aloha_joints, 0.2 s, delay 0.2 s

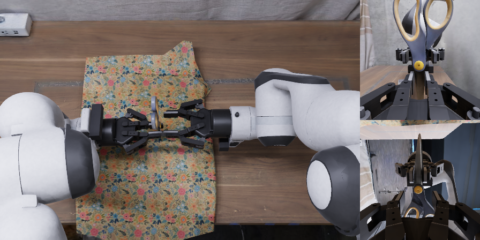R joints -9 27 16 -126 91 99 -18, 502 52 215, 0 100 0, -100 1 1, 45. L joints -1 36 14 -122 -86 75 113, 502 90 181, 1 -100 7, -100 -1 0, 16. Camera 35 32 1146, 46 -1 -89, -1 -100 0
[-0.015, 0.624, 0.238, -2.127, -1.498, 1.312, 1.968, 0.19, -0.160, 0.472, 0.274, -2.207, 1.597, 1.728, -0.307, 0.53]

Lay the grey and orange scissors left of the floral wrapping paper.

[0.010, 0.571, 0.350, -2.101, -1.343, 1.372, 1.912, 0.00, -0.195, 0.372, 0.184, -2.217, 1.392, 1.771, -0.229, 0.53]
